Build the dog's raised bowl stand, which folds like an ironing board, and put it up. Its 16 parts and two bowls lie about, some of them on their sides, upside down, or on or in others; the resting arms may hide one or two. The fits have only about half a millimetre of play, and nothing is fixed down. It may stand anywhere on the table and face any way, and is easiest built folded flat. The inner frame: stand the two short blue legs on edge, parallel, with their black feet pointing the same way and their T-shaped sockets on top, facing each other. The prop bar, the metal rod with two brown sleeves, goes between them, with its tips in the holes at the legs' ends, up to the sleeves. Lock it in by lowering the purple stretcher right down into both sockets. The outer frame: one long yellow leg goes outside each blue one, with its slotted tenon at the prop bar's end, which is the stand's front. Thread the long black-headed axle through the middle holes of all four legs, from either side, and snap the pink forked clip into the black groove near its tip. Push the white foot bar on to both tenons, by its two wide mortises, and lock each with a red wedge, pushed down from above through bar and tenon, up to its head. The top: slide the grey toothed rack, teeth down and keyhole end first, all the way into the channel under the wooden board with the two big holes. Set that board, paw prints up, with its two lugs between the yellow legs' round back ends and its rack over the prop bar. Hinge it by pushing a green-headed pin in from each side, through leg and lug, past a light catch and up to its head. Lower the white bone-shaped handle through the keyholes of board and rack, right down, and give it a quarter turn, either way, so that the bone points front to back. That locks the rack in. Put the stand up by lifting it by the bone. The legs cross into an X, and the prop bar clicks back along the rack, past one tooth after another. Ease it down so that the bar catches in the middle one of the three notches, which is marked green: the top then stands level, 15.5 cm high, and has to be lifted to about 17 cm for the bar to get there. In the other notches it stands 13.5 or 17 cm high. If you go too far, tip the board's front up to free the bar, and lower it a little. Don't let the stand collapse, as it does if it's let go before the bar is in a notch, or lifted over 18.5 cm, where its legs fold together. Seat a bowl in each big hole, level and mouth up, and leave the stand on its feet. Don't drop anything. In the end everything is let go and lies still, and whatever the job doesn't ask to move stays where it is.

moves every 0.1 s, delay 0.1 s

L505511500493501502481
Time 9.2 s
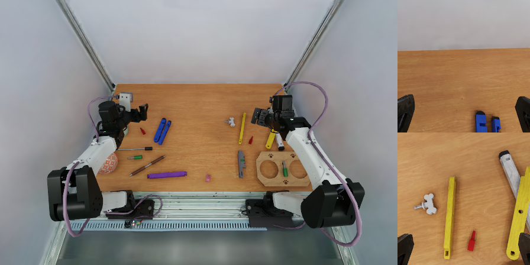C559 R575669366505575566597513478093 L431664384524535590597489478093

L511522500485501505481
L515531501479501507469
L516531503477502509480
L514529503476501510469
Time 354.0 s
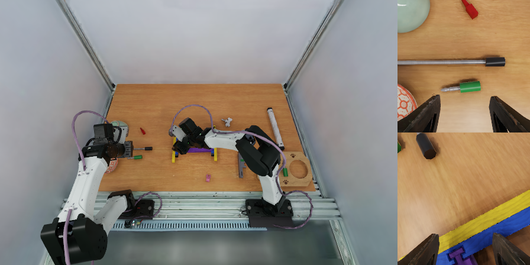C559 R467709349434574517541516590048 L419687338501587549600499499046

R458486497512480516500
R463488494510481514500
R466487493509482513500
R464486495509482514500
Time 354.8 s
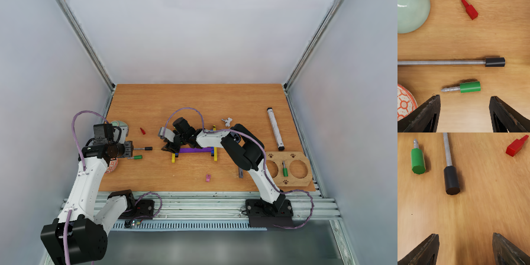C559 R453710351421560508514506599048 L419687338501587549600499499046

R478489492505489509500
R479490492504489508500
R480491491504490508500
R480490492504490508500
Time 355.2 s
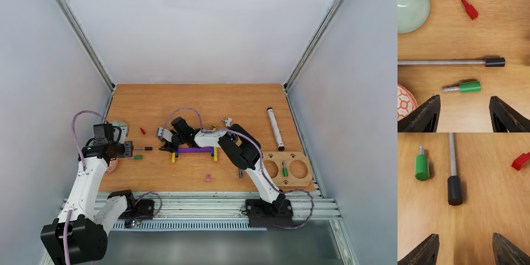C559 R450710351418558505508503600048 L419687338501587549600499499046

R484489491503491507500
R487489491502493506500
R489488491501494506500
R490488492501495505500
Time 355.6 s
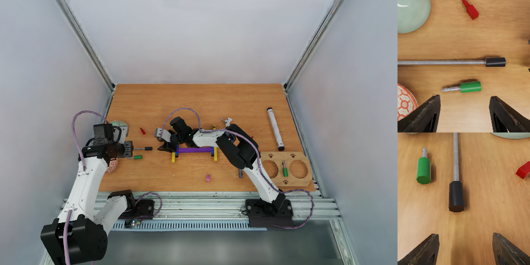C559 R448710351417556503504501600048 L419687338501587549600499500046

R490489492501495505500
R490489492501496505500
R491490493501496504500
R494493495500497503500
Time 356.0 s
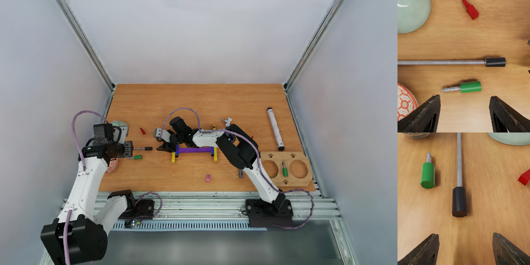C559 R446709350415553501501500600048 L419687338501587549600499500046

R497496498
hold
R501502501
R502502501
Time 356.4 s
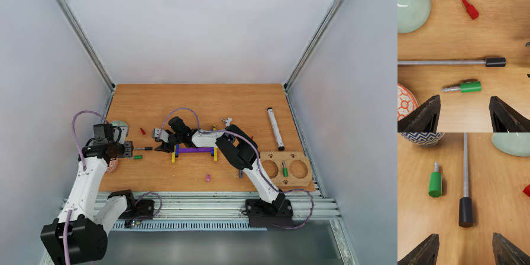C559 R445707349414551499499500600048 L419687338501587549600499500046

R502502502
R502502502
R501502502
R501502501
R502502502
R501501501
hold
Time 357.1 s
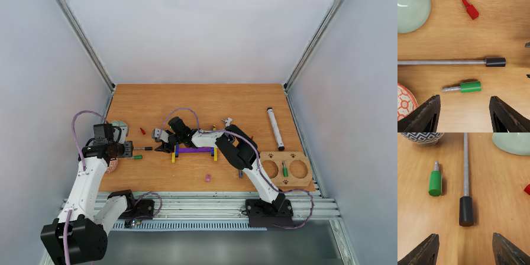C559 R445707349414552499499500600048 L419687338501587549600499500046

R490506501
R481511502
R480512502
R480514498
R483512495499502498500
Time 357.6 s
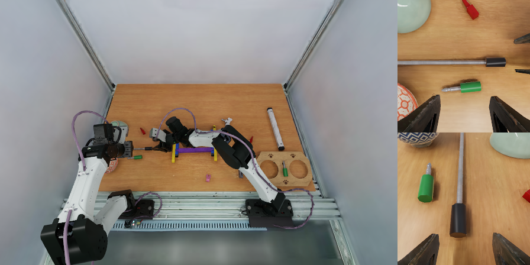C559 R440711350414551499498499600048 L419687338501587549600499500046

R483509497499502498500
R487508497498503498500
R490508498498503498500
R492509498498503498500
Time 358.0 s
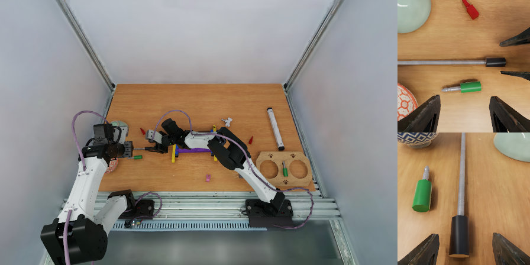C559 R435712350414550499498498600048 L419687338501587549600499500046

R492508498498502498500
R491508497498502498500
R491507497498502498500
R493506496498502498500
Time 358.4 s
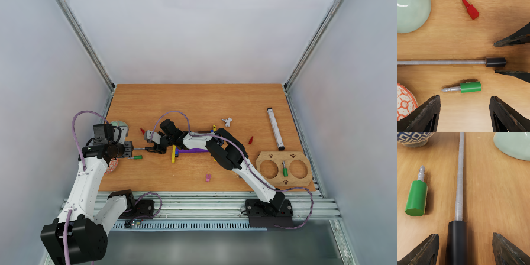C559 R433714350413550500498498600048 L419687338501587549600499500046

R496505496498502497500
R498504496498502497500
R499504497498502497500
R499503497498502498500
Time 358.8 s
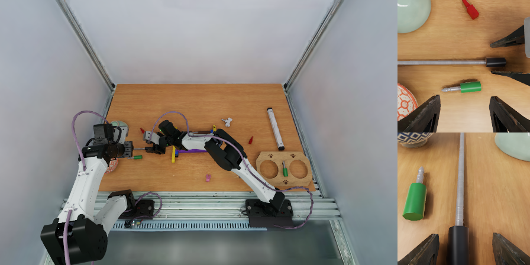C559 R432714350414550500499498600048 L419687338501587549600499500046

R499504497497502498500
R499503497498501498500
R500503498
R500502499
